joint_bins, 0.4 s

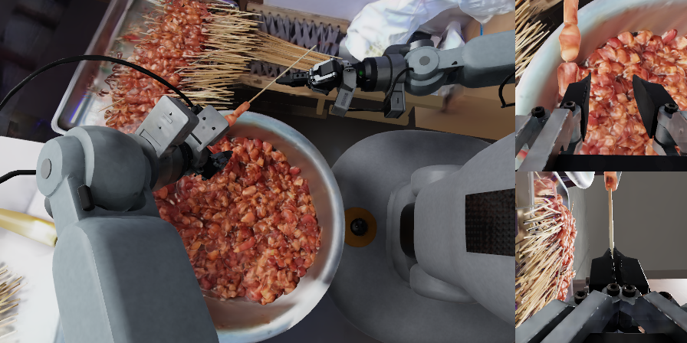R joints -117 68 40 123 -69 5 24, 335 -270 442, 99 16 -2, 3 -3 100, 2. L joints 136 77 -99 -75 -48 9 69, 428 -110 483, -30 -36 -88, -76 65 0, 34. Camera 350 40 1076, 2 -18 -98, -99 -10 0

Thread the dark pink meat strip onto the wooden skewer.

156 134 132 140 170 108 69 0 119 101 129 86 128 138 118 94
